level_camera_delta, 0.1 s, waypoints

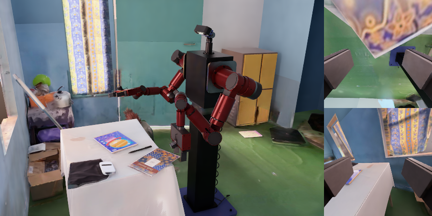R -328 587 1863, -66 -6 -75, -74 24 63, 78. L 92 724 1288, 0 100 0, -35 0 94, 78. Camera 740, 0 34 94, 100 0 0

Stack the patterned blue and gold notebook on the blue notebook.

R499500505499501499501
